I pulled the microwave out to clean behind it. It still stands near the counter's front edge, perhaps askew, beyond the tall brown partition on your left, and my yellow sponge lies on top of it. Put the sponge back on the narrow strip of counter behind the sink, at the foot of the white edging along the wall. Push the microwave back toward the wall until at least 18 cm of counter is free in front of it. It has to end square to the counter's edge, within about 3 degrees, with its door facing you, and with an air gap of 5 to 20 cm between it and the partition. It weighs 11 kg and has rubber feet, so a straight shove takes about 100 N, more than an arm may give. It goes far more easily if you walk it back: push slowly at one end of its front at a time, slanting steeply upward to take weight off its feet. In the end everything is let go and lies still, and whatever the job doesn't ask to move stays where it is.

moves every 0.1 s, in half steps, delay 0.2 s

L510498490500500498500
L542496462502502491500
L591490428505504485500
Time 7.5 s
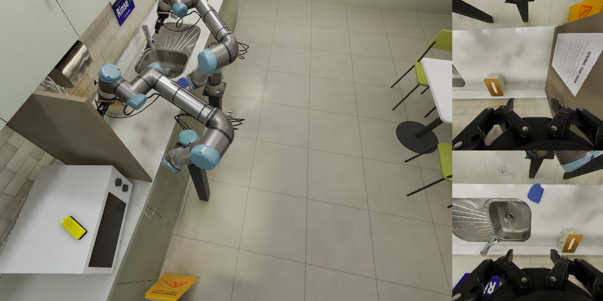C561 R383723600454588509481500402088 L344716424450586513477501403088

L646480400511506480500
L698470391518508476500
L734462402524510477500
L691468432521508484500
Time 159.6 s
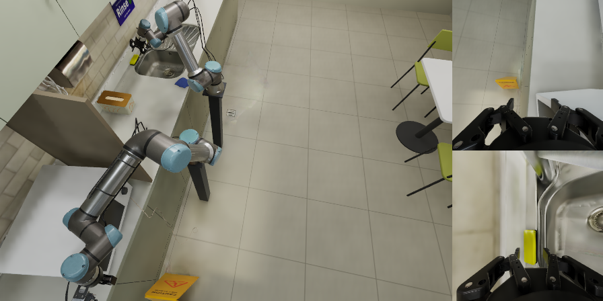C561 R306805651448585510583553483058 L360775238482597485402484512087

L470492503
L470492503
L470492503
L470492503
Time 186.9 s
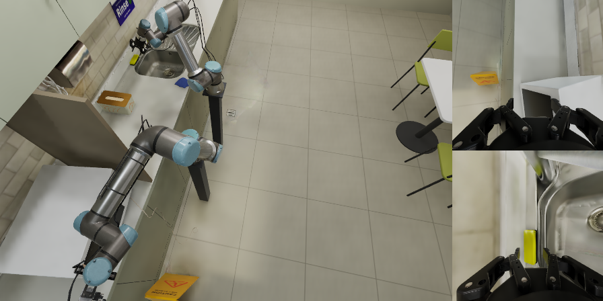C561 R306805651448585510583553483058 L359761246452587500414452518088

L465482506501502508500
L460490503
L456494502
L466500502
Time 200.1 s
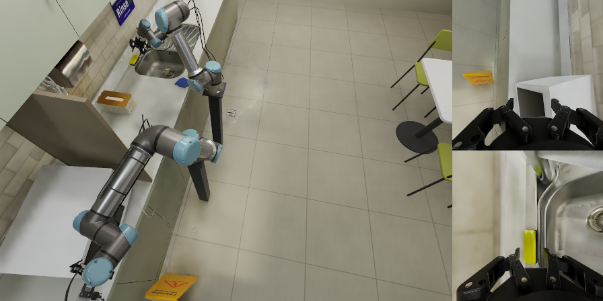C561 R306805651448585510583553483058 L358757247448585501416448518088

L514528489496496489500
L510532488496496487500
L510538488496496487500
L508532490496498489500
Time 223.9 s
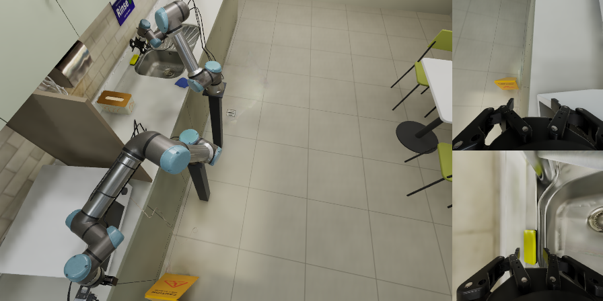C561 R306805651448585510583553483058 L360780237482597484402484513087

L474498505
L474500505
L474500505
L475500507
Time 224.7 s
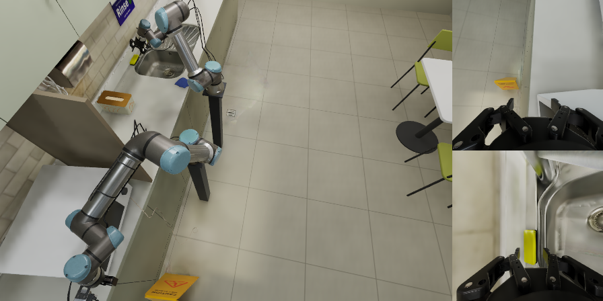C561 R306805651448585510583553483058 L360780237482597484402484513087

L472498505
L472498505
L472498505
L472498505
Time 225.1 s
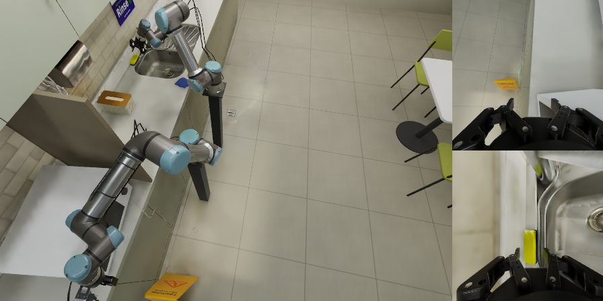C561 R306805651448585510583553483058 L360780237482597484402484513087

L472498505
L472498505
L472498505
L472498505
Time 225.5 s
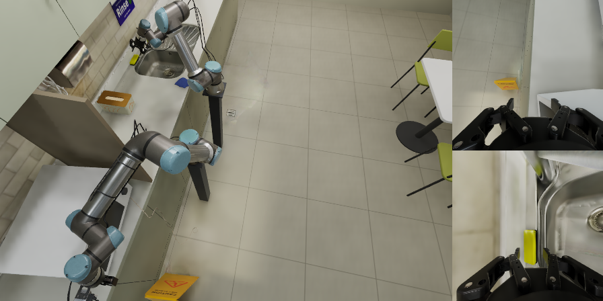C561 R306805651448585510583553483058 L360780237482597484402484514087

L500500500500500500500
hold
L502500500
L510506500
L513506502
L513504504
L516504507500502502500
L514500508
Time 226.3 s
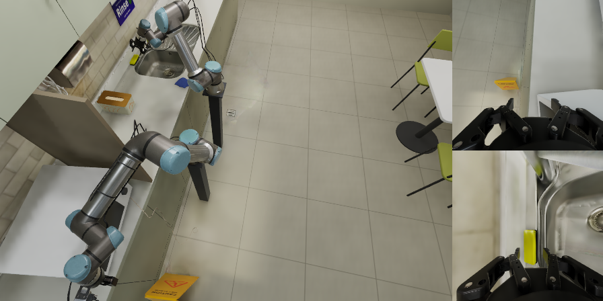C561 R306805651448585510583553483058 L360780237482597484402484513088

L512500508
L511500506
L509492504
L507482503
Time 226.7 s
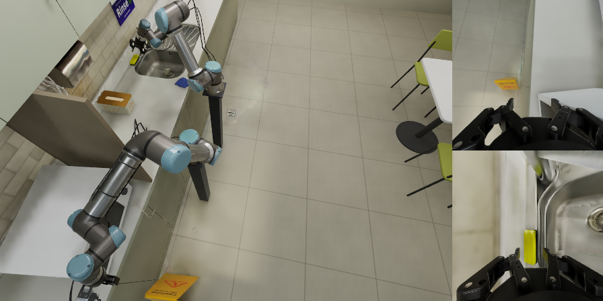C561 R306805651448585510583553483058 L361780237481597485402483514088

L506482501
L504486501
L504488499
L504492499
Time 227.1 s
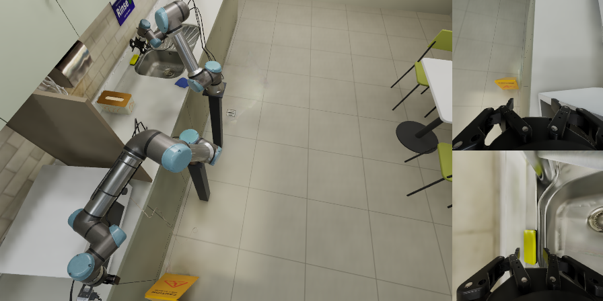C561 R306805651448585510583553483058 L362779238481597485402483514088

L504496499
L504496499
hold
hold
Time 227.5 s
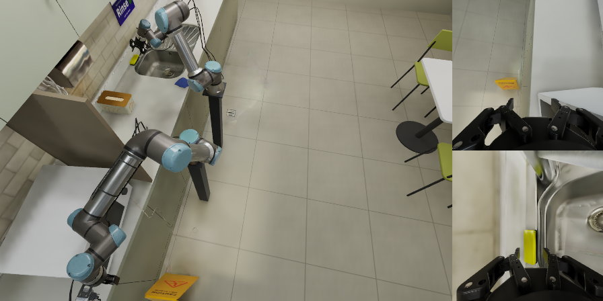C561 R306805651448585510583553483058 L362778238481597485402483514088

hold
L496500501
L492500501502500500500
L490500500
L488500500
L488502500
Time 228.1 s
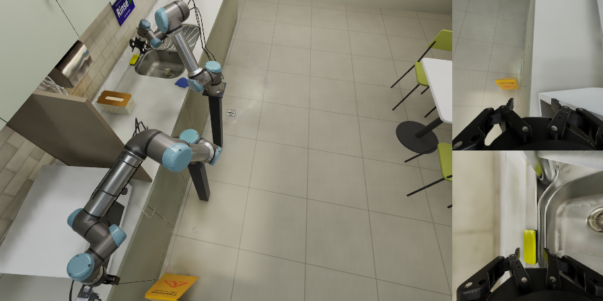C561 R306805651448585510583553483058 L362778238481597485402483514088

L490506500
L490506502
L490506502
L490506502
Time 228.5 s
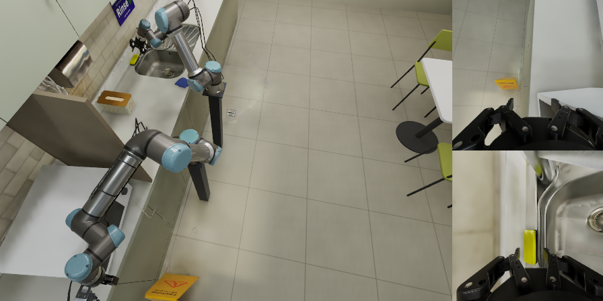C561 R306805651448585510583553483058 L361777238481597485402483514088

L492506501
L492508501
L492508501
L492508501
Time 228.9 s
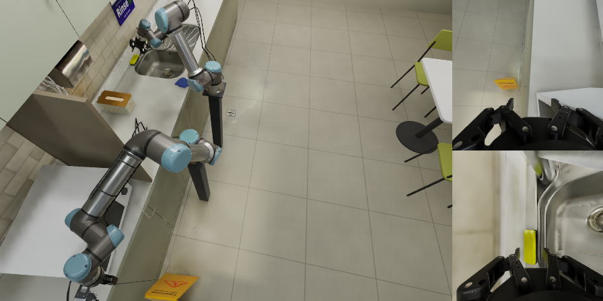C561 R306805651448585510583553483058 L360777238481597485402483514088

L494506501
L494504499
L494502501
L494502501
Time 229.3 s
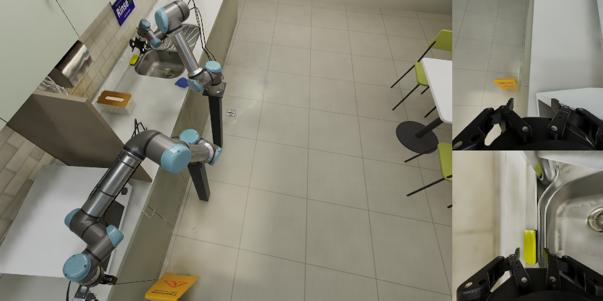C561 R306805651448585510583553483058 L360778238481597485402483514088

L492500501
L492500501
L492500501
L491498504
L491498504
L489498504
L489498504
L489498504
L489498504
L489498504
L489498504
L489498504
L489498504
L489498504
L489498504
L489498504
L489498504
L489498504
L489498504
L489498504
L489498504
L487498504
L487498504
L487496504
L486496503
L486496503
L486496503
L484496503
L484496503
L484496503
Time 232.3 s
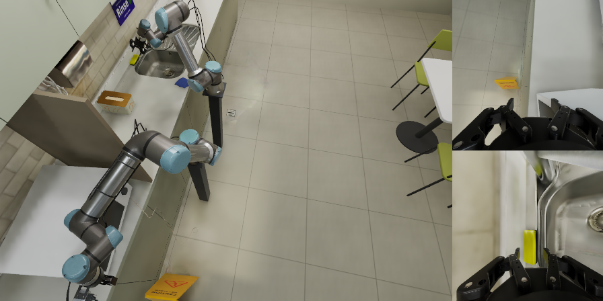C561 R306805651448585510583553483058 L360778238482597486402484513087

L484496503
L484494503
L484494503
L482494503
L482494503
L482494503
L482494503
L482494503
L482494503
L480494504
L480492504
L480492504
L480492504
L480492504
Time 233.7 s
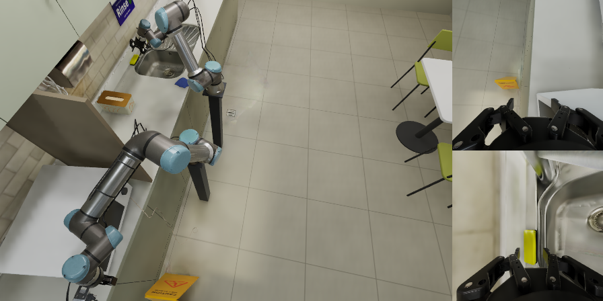C561 R306805651448585510583553483058 L360778237482597486402484513087

L480492504
L480492504
L480492504
L478492504
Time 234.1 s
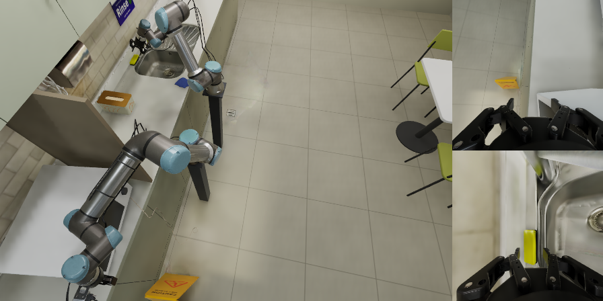C561 R306805651448585510583553483058 L360778237482597486402484513087

L480492504
L480492504
L480492504
L480492504
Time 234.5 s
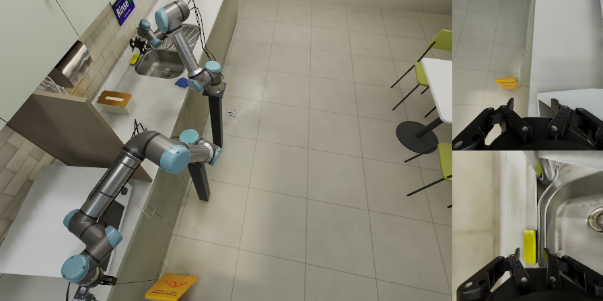C561 R306805651448585510583553483058 L360778237482597486402484513087

L480492504
L478492504
L480492504
L480494504
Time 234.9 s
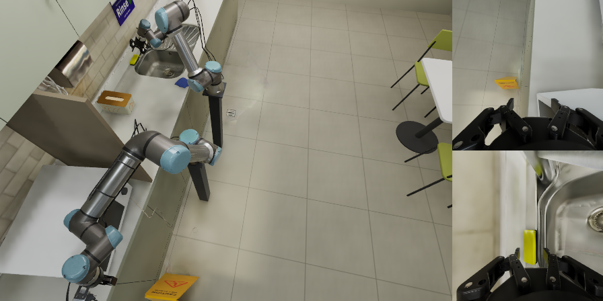C561 R306805651448585510583553483058 L360778237482597486402484513087

L480494504
L480494504
L478492504
L478492504
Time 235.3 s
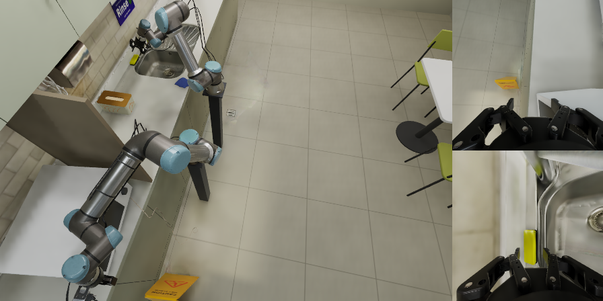C561 R306805651448585510583553483058 L360778237482597485402484513087

L478492504
L478492504
L478492504
L478492502
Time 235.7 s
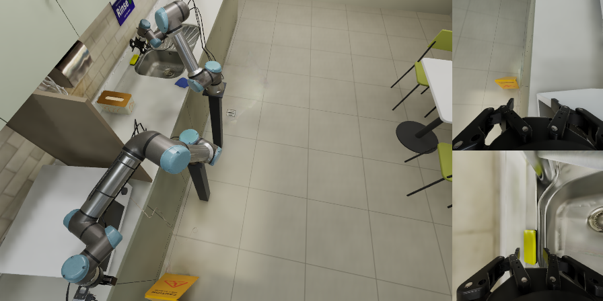C561 R306805651448585510583553483058 L360778237482597486402484513087

L476492502
L476490502
L476492502
L500500500500500500500
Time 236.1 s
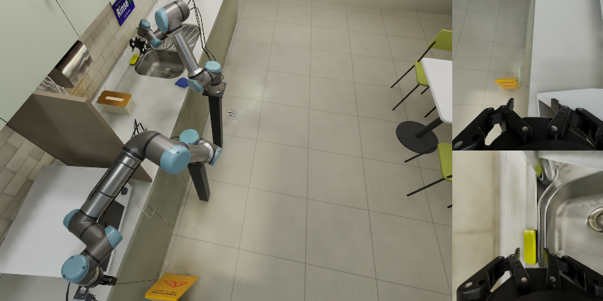C561 R306805651448585510583553483058 L360778237482597486402484513087

hold
L507506503
L507506503
L517500503
L525494502
L527482503501502504500
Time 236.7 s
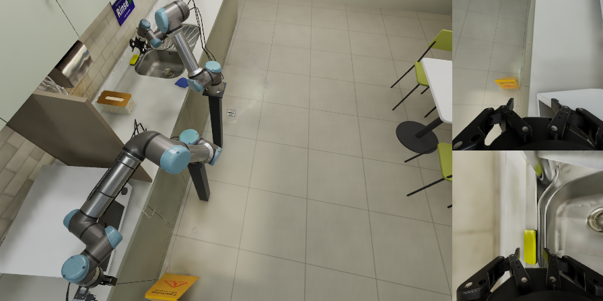C561 R306805651448585510583553483058 L360778237482597486402484513087

L527470505501502508500
L518462511504504513500
L509456515505504517500
L503454518506506519500
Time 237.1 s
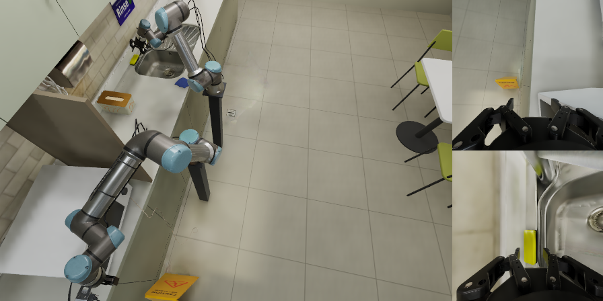C561 R306805651448585510583553483058 L362777238481597486402483514088

L499450518508506521500
L497450519508506523500
L498450521508506523500
L495446519506506523500
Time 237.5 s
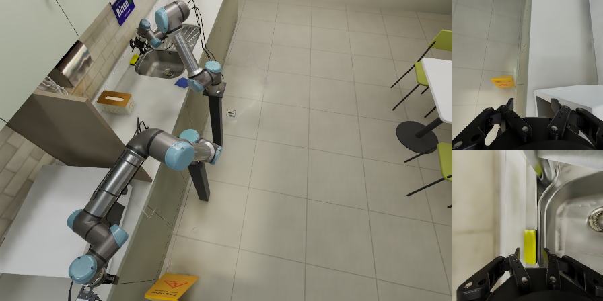C561 R306805651448585510583553483058 L362772240474596489404475515088

L495446519506506523500
L495446519506506523500
L495446519506506523500
L495446519507506525500
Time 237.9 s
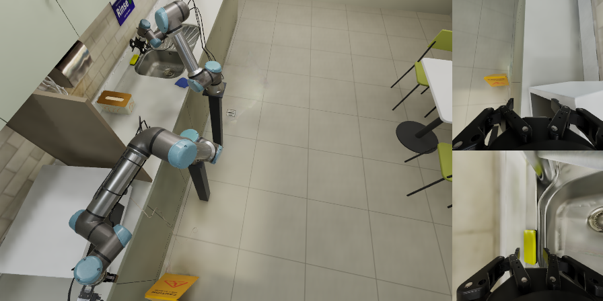C561 R306805651448585510583553483058 L361767242465593494407466516088

L495446519507506525500
L497456515506506519500
L497456515506506519500
L497456515505506517500
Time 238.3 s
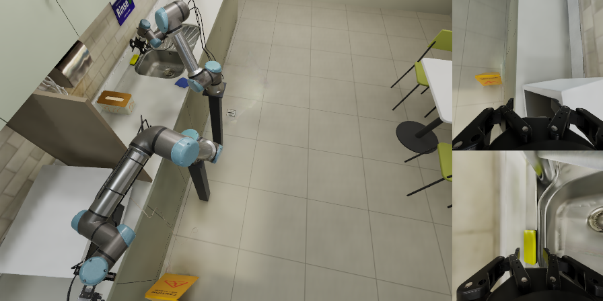C561 R306805651448585510583553483058 L360762244455590498412457518088

L490462512505504515500
L482466511502504512500
L473476507501502508500
L465482506
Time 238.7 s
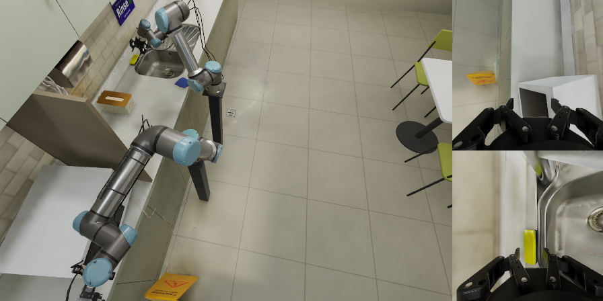C561 R306805651448585510583553483058 L358758246449586501415450518088

L458488506
L456492504
L454496502
L456496502
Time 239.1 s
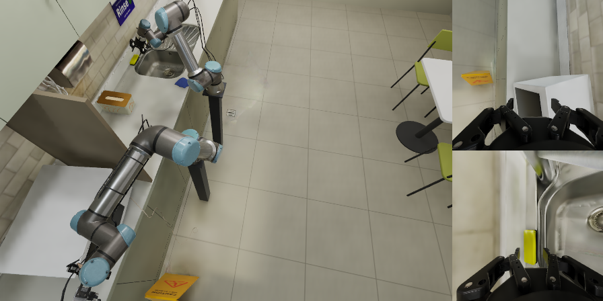C561 R306805651448585510583553483058 L354755247447585502417448519088

L465498500
L468498502
L470498501
L472498501
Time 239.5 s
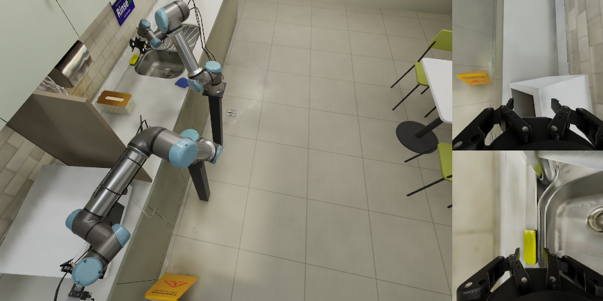C561 R306805651448585510583553483058 L349755248447585502417448519088

L474498501
L476498500
L476498500
L480498500
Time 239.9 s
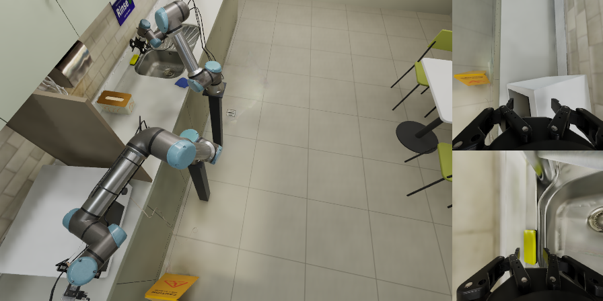C561 R306805651448585510583553483058 L345755248447585502417448519088

L480498500
L482498499
L484496499
L486496499
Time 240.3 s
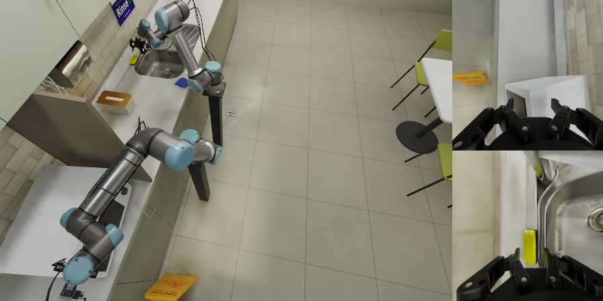C561 R306805651448585510583553483058 L342755248447585502417448519088

L487496498
L490498500
L492498499
L494498499
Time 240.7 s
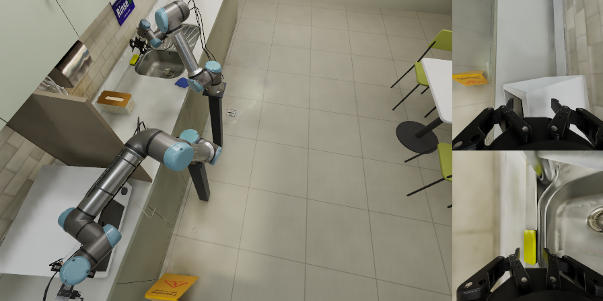C561 R306805651448585510583553483058 L340755248447585502417448519088

L494498499
L494498499
L494498499
L494498499
